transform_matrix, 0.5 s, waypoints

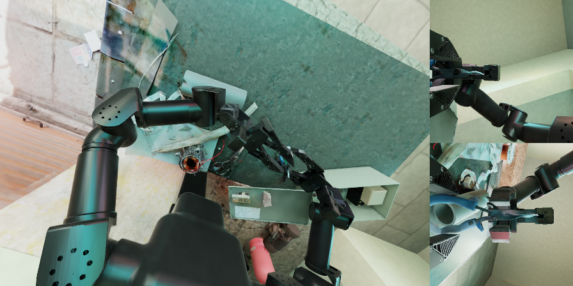R 295 -193 230, 24 95 -20, 94 -18 28, 57. L 280 -172 298, -25 -95 20, -94 19 -28, 35. Camera 408 148 750, -33 -16 -93, 45 -90 0
right matrix: -0.228 0.943 0.244 0.295 0.253 -0.185 0.950 -0.193 0.940 0.278 -0.196 0.230; gripper: 0.057
left matrix: -0.230 -0.941 -0.247 0.280 0.255 0.187 -0.949 -0.172 0.939 -0.281 0.197 0.298; gripper: 0.035

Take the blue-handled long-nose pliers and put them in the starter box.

right matrix: -0.274 0.938 0.213 0.288 0.304 -0.126 0.945 -0.243 0.913 0.323 -0.250 0.233; gripper: 0.015
left matrix: -0.288 -0.913 -0.288 0.285 0.196 0.238 -0.951 -0.127 0.937 -0.331 0.111 0.280; gripper: 0.036
